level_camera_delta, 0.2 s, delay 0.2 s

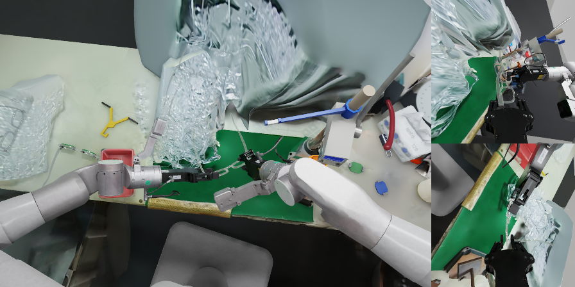R 79 855 198, -35 87 35, -41 -48 77, 21. L -15 855 169, 95 31 11, 32 -87 -37, 44. Camera 1003, 0 96 29, 100 0 0

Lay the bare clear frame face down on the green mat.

R509475488500500500501 L500500500500500500456
